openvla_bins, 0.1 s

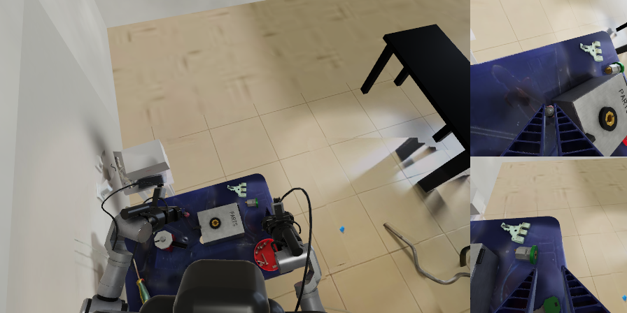R 147 208 1177, -19 -46 87, 97 -21 10, 34. L -219 217 1189, 42 -9 90, 90 -10 -43, 13. Camera 1272, 1 -46 -89

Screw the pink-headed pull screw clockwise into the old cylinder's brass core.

120 129 122 135 126 116 83 131 129 124 121 139 122 0
